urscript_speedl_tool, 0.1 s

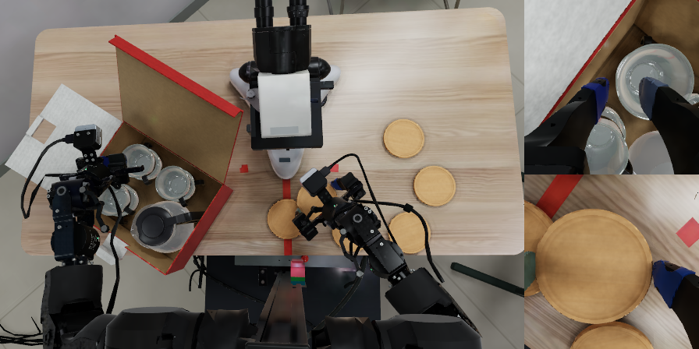R 61 895 70, -31 90 31, 77 5 64, 94. L -374 797 150, -5 87 48, 100 0 9, 26. Camera 926, -7 99 14, 100 7 0

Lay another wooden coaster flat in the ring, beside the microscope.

speedl(in_tool([0.005, 0.136, 0.010, -0.08, 0.01, 0.07]), a=5) # right
rq_move(43) # right
speedl(in_tool([0.000, 0.000, 0.000, 0.00, 0.00, 0.00]), a=5) # left
rq_move(190) # left
